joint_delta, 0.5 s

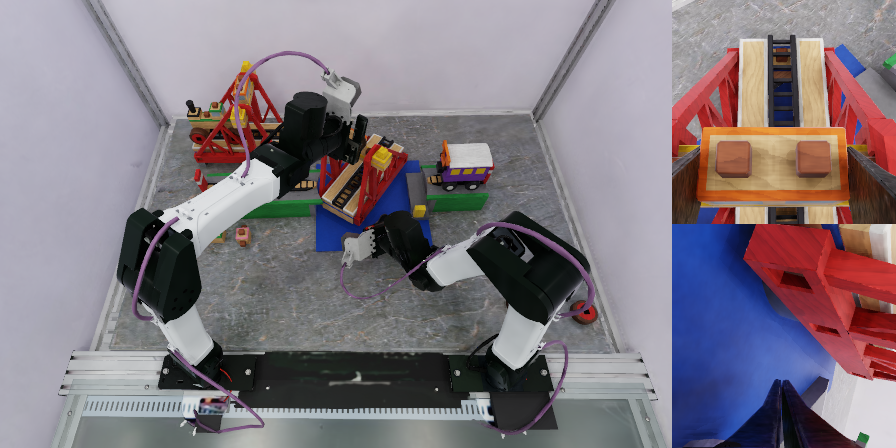R joints 39 104 33 41 9 -75, 360 -82 40, 75 43 -50, 51 9 85, 0. L joints -34 103 85 -2 1 0, 453 -3 240, 77 -54 -34, -57 -82 1, 63. Camera -110 4 850, 49 3 -87, 1 -100 -3

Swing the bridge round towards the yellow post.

L547516522480706586497
